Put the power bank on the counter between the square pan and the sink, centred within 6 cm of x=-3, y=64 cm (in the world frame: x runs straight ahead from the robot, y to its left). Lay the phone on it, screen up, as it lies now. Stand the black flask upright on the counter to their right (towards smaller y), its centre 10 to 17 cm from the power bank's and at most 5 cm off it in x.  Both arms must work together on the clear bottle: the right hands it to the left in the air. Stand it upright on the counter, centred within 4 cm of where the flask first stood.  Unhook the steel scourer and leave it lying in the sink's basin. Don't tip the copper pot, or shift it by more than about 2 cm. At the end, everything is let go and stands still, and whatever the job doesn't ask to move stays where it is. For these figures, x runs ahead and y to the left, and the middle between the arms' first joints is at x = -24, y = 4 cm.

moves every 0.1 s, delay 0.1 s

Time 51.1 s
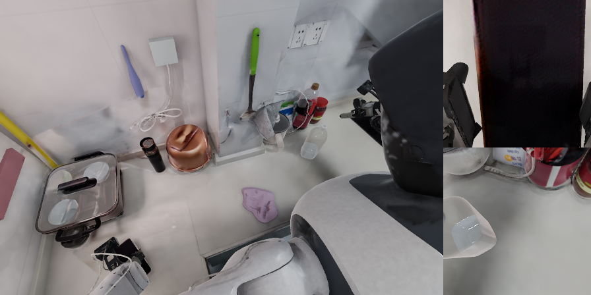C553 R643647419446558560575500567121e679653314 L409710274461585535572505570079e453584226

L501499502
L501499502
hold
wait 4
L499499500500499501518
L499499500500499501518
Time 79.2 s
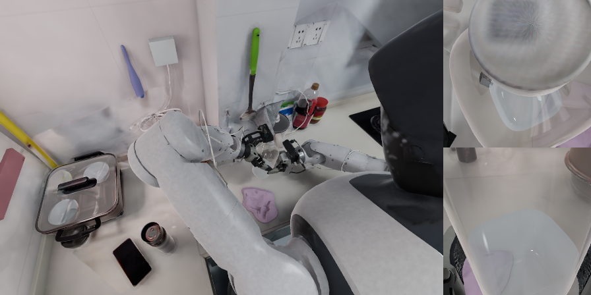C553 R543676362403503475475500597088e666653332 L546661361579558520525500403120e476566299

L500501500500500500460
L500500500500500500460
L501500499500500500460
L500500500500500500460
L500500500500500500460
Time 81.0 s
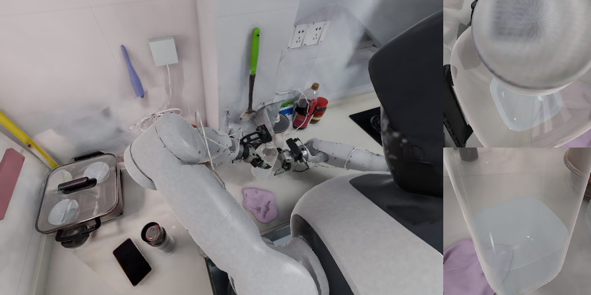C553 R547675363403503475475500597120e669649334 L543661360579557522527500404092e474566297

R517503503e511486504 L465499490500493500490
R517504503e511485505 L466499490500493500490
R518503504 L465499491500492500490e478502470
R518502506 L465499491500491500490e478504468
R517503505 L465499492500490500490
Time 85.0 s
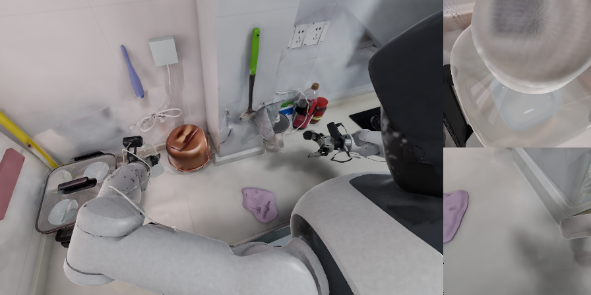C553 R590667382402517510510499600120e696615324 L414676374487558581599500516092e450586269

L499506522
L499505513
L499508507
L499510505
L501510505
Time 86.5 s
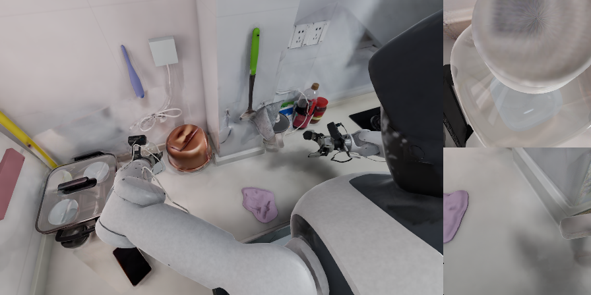C553 R590667382402517510510499600120e696615324 L413684382487558580599500516092e454594282

L500498502
L500498502
hold
hold
hold
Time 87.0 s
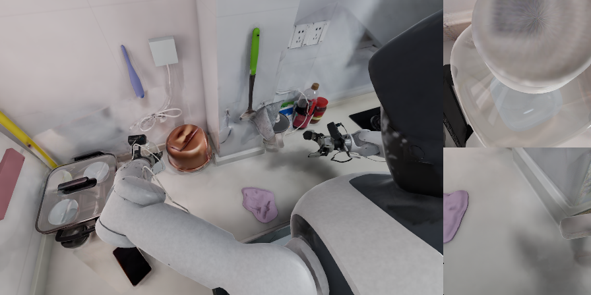C553 R590667382402517510510499600120e696615324 L413684383487558581599500516092e454593283

hold
L500500500500499500522
L500500500500499500522
L501500500500500500519
L501503498
L501502498
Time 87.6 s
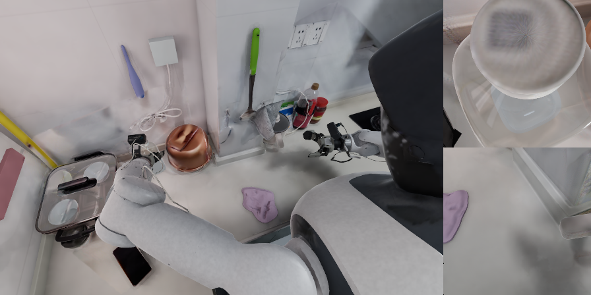C553 R590667382402517510510499600120e696615324 L413683383487557581599500516112e454593282

L500502498
L502488482501500500500e496481486
L505474466e491468465
L505466459
L507464461502499499500
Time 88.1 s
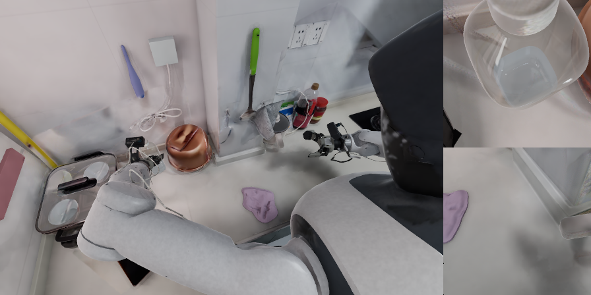C553 R590667382402517510510499600120e696615324 L415678374487557581599501516112e452586274

L507464461503499500500
L507464461503500500500
L505477478
L501489495e500503482
Le499504494
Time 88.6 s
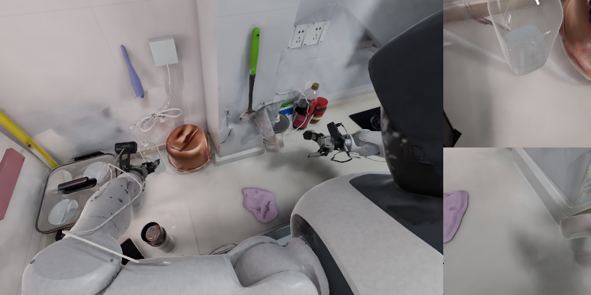C553 R590667382402517510510499600120e696615324 L417664358487555583599500516112e450578250

hold
hold
hold
hold
hold
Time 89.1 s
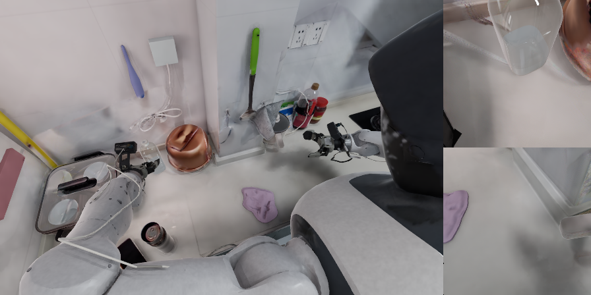C553 R590667382402517510510499600120e696615324 L417664358487555583599500516112e450579249

hold
hold
hold
hold
hold
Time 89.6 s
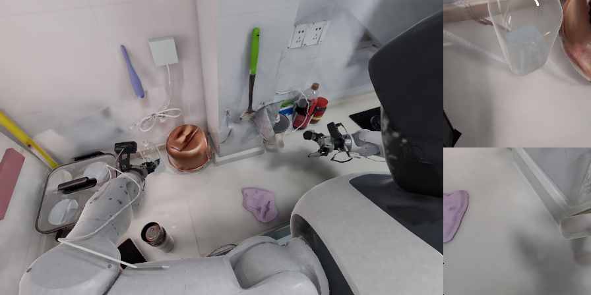C553 R590667382402517510510499600120e696615324 L417664358487555583599500516112e450579249

hold
hold
hold
hold
hold
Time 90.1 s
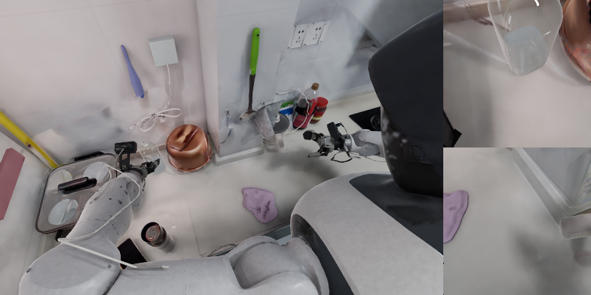C553 R590667382402517510510499600120e696615324 L417664358487555583599500516112e450579249

done
